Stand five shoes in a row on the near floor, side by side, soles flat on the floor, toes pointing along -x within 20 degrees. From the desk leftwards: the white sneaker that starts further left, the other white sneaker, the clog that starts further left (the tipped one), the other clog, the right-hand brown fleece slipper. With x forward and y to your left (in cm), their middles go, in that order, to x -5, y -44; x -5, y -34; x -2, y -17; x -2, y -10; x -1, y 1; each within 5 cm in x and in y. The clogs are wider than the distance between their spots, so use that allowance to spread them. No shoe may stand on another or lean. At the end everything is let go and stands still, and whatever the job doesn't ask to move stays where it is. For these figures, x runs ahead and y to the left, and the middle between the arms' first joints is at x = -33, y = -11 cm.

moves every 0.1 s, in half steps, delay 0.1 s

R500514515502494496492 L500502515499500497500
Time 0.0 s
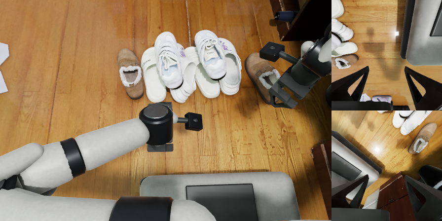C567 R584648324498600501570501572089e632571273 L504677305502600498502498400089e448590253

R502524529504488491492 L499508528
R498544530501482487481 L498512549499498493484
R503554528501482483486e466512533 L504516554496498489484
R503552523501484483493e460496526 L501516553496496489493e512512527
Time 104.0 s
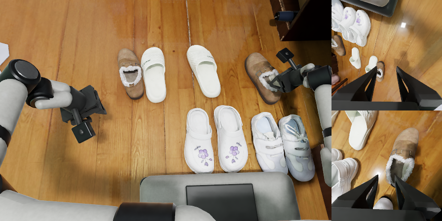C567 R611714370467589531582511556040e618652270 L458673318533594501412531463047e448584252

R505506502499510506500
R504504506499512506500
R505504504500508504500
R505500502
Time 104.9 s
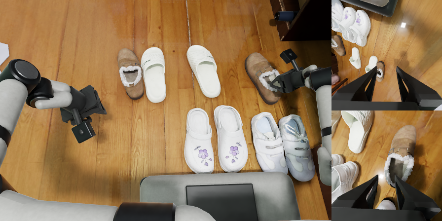C567 R613716370464587534586516549040e616653271 L458673318533594501412531463047e448584252

hold
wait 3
R496514505
R491526511
R485544515502500501500
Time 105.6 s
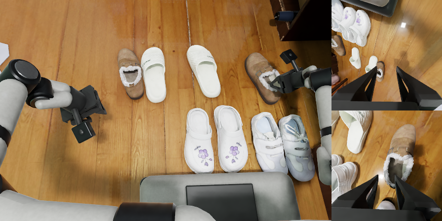C567 R613717371464587534586516548040e615653271 L458673318533594501412531463047e448584252

R480544526
R480540526
R479542517
R484534511
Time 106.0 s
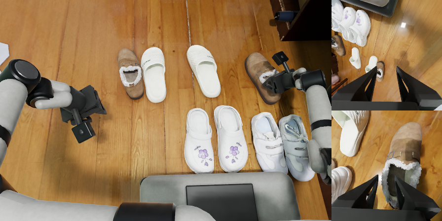C567 R609726376464586536586516548040e609650278 L458673318533594501412531463047e448584252

R486530502
R492522494497500501460
R497518488496500500460
R501514487496500500475
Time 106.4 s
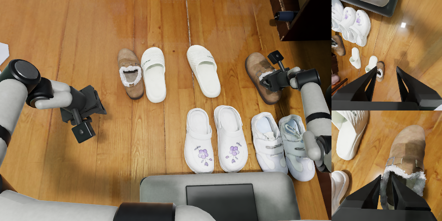C567 R607728379464585537586515549025e606646283 L458673318533594501412531463047e448584252

R503512488498500499485
R503512488498500499485
R502516486496500500485
R501500487
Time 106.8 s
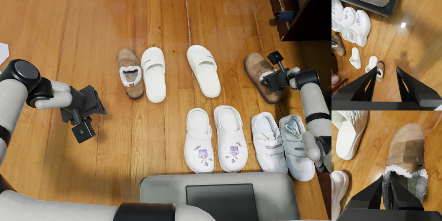C567 R607729378464586537586516548015e606646283 L458673318533594501412531463047e448584252

R501484487
R494462489
R496438498
R499436508
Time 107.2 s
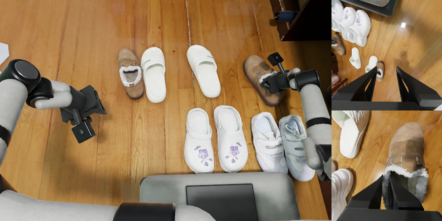C567 R606726375464587534587518546015e608650279 L458673318533594501412531463047e448584252

R499446508
R499474502
R497488501
R498496499
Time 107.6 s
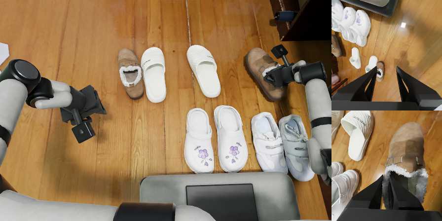C567 R606718377464586536587517547015e610651277 L458673318533594501412531463047e448584252

R499494502
R499492502
R498490504
R499490506
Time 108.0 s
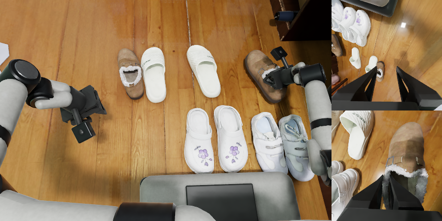C567 R606719375464587535587517547015e610651277 L458673318533594501412531463047e448584252

R499490506
R499492506
R498494504
hold
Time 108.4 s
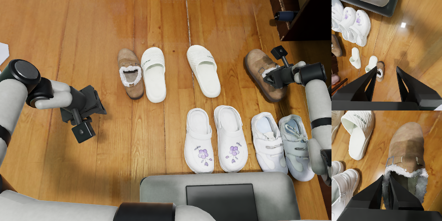C567 R606718376464586535586517547015e610651277 L458673318533594501412531463047e448584252

hold
hold
hold
R490494489504498495490
R481486478506496492490
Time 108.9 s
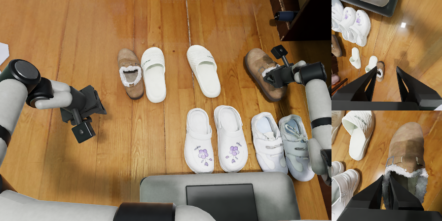C567 R605717376464586535586516548015e611651276 L458673318533594501412531463047e448584252

R466482463508490486490
R465482451509488480490
R472486459509490480490
R472490459505486478490
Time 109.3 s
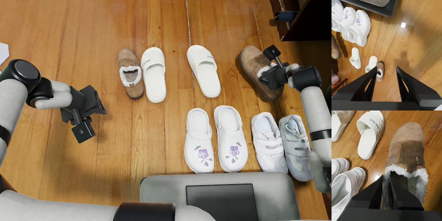C567 R597710371468586539583506556015e614656268 L458673318533594501412531463047e448584252

R467486457505482474490
R475484472505486478490
R476484476505482478490
R474484469504478471490
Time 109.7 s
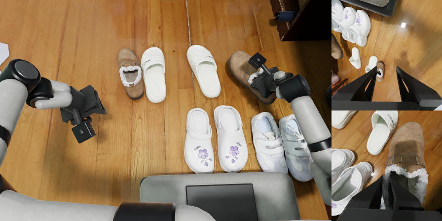C567 R588707363473589537576495565015e617658263 L458673318533594501412531463047e448584252

R459476473504472471490
R460472482503470473490
R464470488502468475490
R468476488502468477490
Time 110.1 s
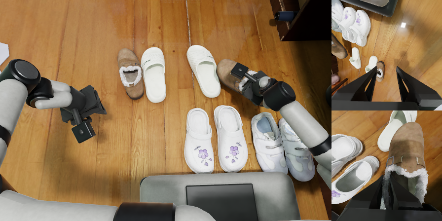C567 R578705355484593532556482581015e622651266 L458673318533594501412531463047e448584252

R465478489501468478490
R463480490500466480490
R462484492500466480490
R466486493500464480490
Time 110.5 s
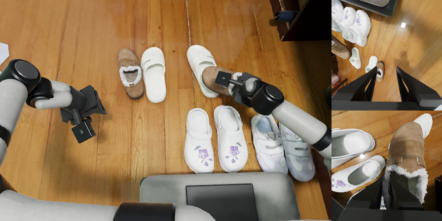C567 R568702349489596527531478592015e625642272 L458673318533594501412531463047e448584252

R462486496500462485490
R458486496501462487490
R459490495501462487490
R458490496501462487490
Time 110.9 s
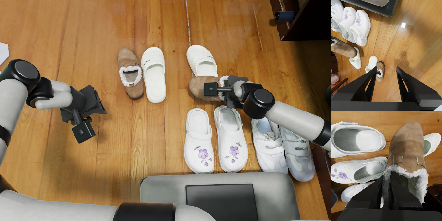C567 R561702345493597522503479598015e624635278 L458673318533594501412531463047e448584252

R450488495502460490490
R450488493501460492490
R453492492501460492490
R453496492501460492490
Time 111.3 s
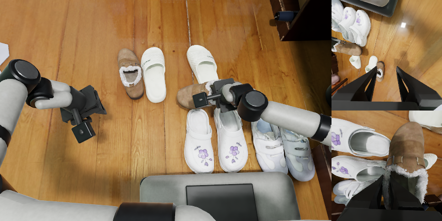C567 R552701341494598518474481595015e622630282 L458673318533594501412531463047e448584252

R453494492501460492490
R451494491501460492490
R451496491503460493490
R452498490503460493490
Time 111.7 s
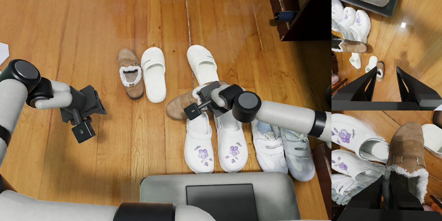C567 R544701338496599516447484584015e619627285 L458673318533594501412531463047e448584252

R455500489503460493490
R455500489502460490490
R456500487502460490490
R454500486501460492490
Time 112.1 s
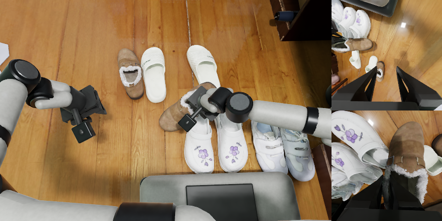C567 R537702334498599515425489566015e615624288 L458673318533594501412531463047e448584252

R454502486500460491490
R456504485499460488490
R456504485499460487490
R455504484499460488490
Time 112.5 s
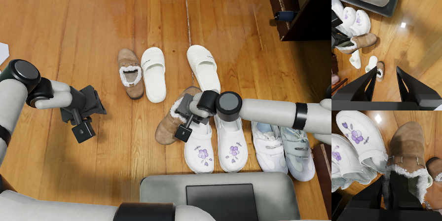C567 R530704329502599512409497542015e608623291 L458673318533594501412531463047e448584252

R455506482497462488490
R456508480495462487490
R456508480493462486490
R454508480491462485490
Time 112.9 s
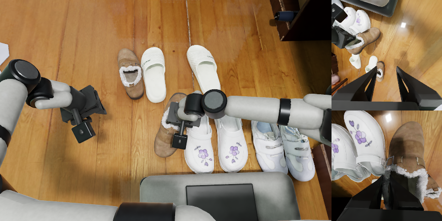C567 R523707325509599510402508516015e599622294 L458673318533594501412531463047e448584252

R457510479491464485490
R458514477489466486490
R470528484491476491490
R480544491492484494490
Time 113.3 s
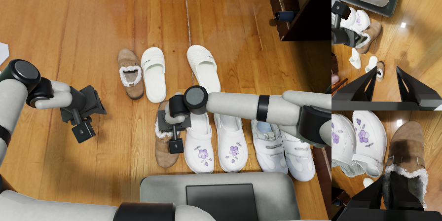C567 R517709322519598507402519492015e588622295 L458673318533594501412531463047e448584252

R492558503495492498490e453514492
R493558510e458514490
R500500500500500500490
R500500500500500500490
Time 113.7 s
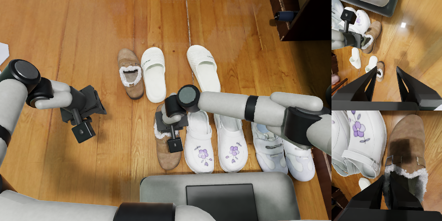C567 R517716324521598506403522488014e581623294 L458673318533594501412531463047e448584252

R492500499499494502490
R493510515
R491502496
R493502497
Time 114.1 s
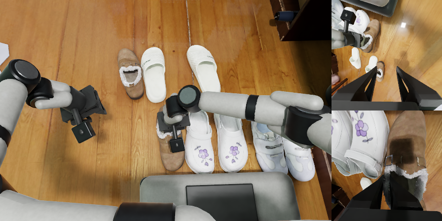C567 R519716325523597508404524487013e581622295 L458673318533594501412531463047e448584252

R493502497
R493504497
R490506487498500504505
R487508475
R492516479
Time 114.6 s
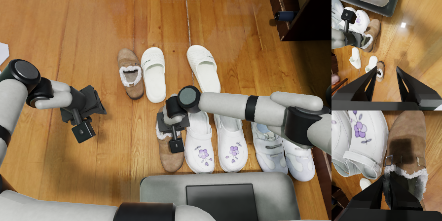C567 R518716323522597507403522487013e581623294 L458673318533594501412531463047e448584252

R499524488
R501528503499502502500
R501530512
R501536512497502503500
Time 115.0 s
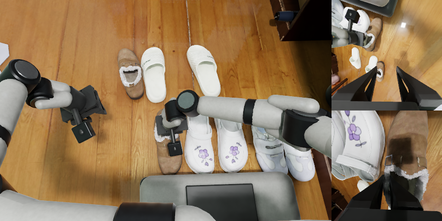C567 R517720323520598507403521487013e580625294 L458673318533594501412531463047e448584252

R500536511497502503500
R498526504
R496520500497500503500
R496520500
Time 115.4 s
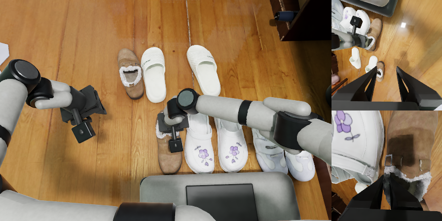C567 R518725326520598506403520489013e576627293 L458673318533594501412531463047e448584252

R495520502496502505500
R494516499
R493514497
R491512496
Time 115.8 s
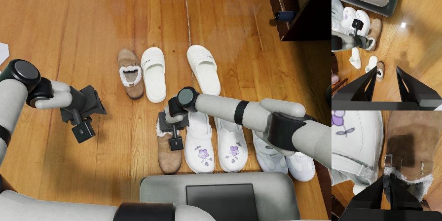C567 R518728328519598504402519490013e573627292 L458673318533594501412531463047e448584252

R490514498496500505500
R490512498496500505500
R489508495
R489504491
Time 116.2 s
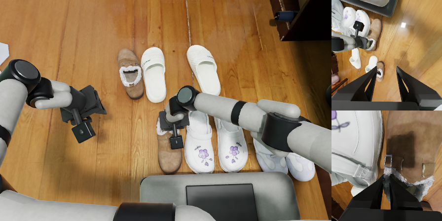C567 R518730329518598503402518490013e570627291 L458673318533594501412531463047e448584252

R489502491
R492504492
R494504493
R494504493
R494504493
R496504494
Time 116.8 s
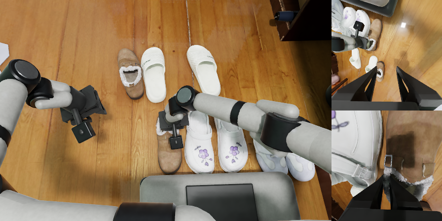C567 R518730329518598503402518490013e570627291 L458673318533594501412531463047e448584252

R496502494
R496502494
R496502494
R498502495
R497502497
R498502495
R498502495
R498502495
R497502497
R497502497
R498502495500500500517
R495502496499500502517
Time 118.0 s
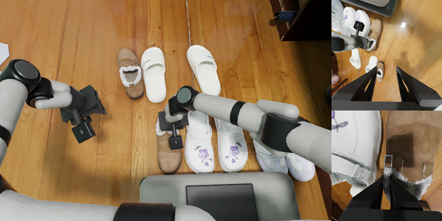C567 R517730329517599503402517490015e570627291 L458673318533594501412531463047e448584252

R502500501501500498512
R505500504
R501498503
hold
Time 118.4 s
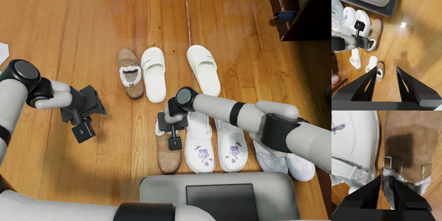C567 R517730328516599503402516489027e570628291 L458673318533594501412531463047e448584252

hold
R500488500
R498478499
R500458504
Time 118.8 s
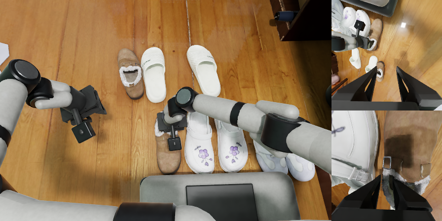C567 R516730328516599502402516490028e570628291 L458673318533594501412531463047e448584252

R503442512503502497500
R513434521507510499500
R523434521507518499500
R538438523508526501507
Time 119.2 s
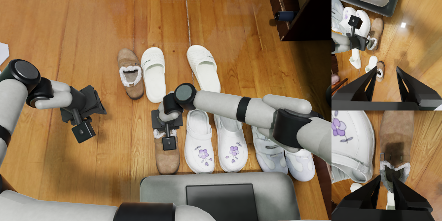C567 R511718325511599501401511493029e577625294 L458673318533594501412531463047e448584252

R541442525509532504507
R547444523509534504526
R549444522507534503523
R547440521507534503533
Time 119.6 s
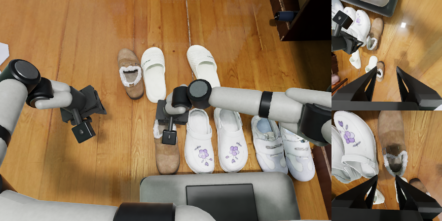C567 R514706327504600503401504515049e591621295 L458673318533594501412531463047e448584252

R547440523509536504522
R544442524509534504515
R541444521506532505505
R536456518505524502500
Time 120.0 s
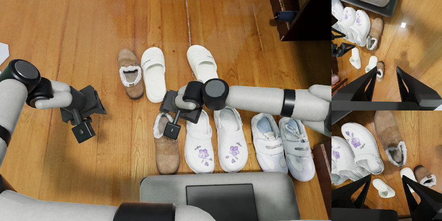C567 R519696328499600506407497537077e601616295 L458673318533594501412531463047e448584252

R529466518504516500500
R521482512503508499500
R517490512
R515492511
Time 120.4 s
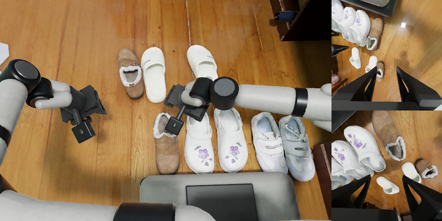C567 R522691329497600508411494545078e606614294 L458673318533594501412531463047e448584252

R513492510
R510492511
R510492511
R509494509
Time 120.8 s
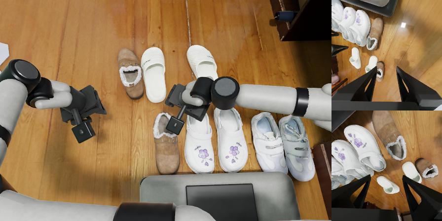C567 R523691330497600508411494545078e606614294 L458673318533594501412531463047e448584252

R507498503
hold
hold
hold
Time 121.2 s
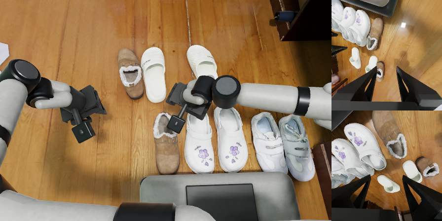C567 R523690331498600509411494546078e606614294 L458673318533594501412531463047e448584252

hold
hold
hold
hold
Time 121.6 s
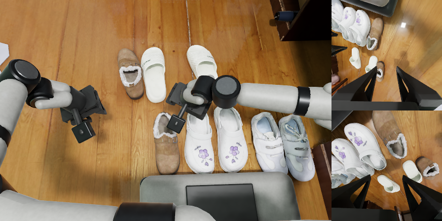C567 R523690331498600509411494546078e606613294 L458673318533594501412531463047e448584252

hold
hold
hold
hold
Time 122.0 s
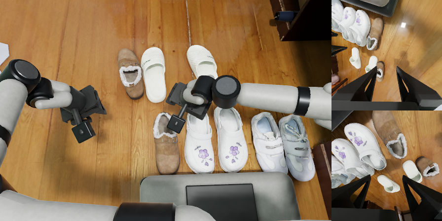C567 R523690331498600509411494546078e606613294 L458673318533594501412531463047e448584252

hold
hold
hold
hold
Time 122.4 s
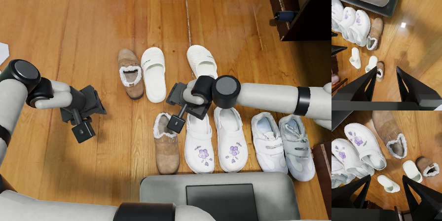C567 R524690331498600509411494546078e606613294 L458673318533594501412531463047e448584252

done
